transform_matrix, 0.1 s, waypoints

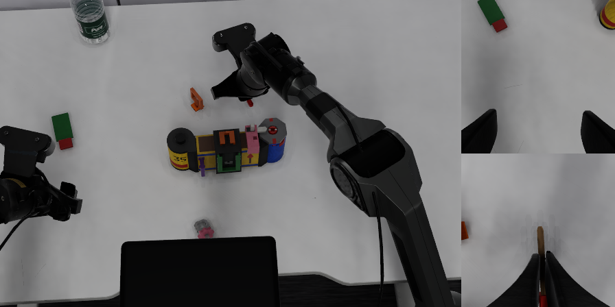R 484 -42 51, 33 14 -93, 33 -94 -2, 4. L 238 270 174, 45 -15 -88, -29 -96 2, 63. Camera -193 17 1144, 45 -2 -89, -5 -100 0
right matrix: 0.884 0.328 0.334 0.484 0.299 -0.944 0.136 -0.042 0.360 -0.020 -0.933 0.051; gripper: 0.004
left matrix: 0.845 -0.290 0.450 0.238 -0.246 -0.957 -0.154 0.270 0.475 0.020 -0.880 0.174; gripper: 0.063

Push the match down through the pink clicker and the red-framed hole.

right matrix: 0.915 0.266 0.303 0.474 0.225 -0.961 0.163 -0.041 0.335 -0.081 -0.939 0.071; gripper: 0.000
left matrix: 0.855 -0.266 0.446 0.237 -0.232 -0.964 -0.131 0.240 0.465 0.009 -0.885 0.174; gripper: 0.060
